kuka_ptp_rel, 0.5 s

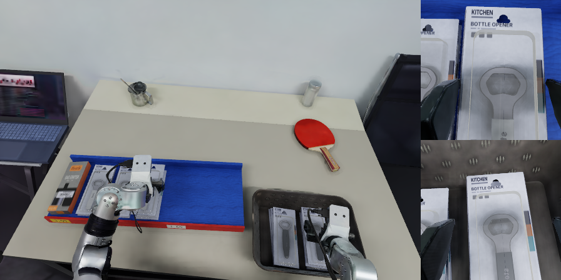R joints -11 -63 -12 3 66 57 -4, 309 -345 77, 69 -8 -72, -10 -100 1, 77. L joints -52 34 -6 4 -106 72 80, 371 159 110, 64 4 -77, 5 -100 -1, 67. Camera 23 -37 774, 63 4 -78, 9 -100 3

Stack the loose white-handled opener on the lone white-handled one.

R: GRIP(77.4)
L: PTP_REL {A1 3.43, A2 -1.42, A3 -0.73, A4 -0.22, A5 10.75, A6 -1.52, A7 -9.58}
L: GRIP(62.6)
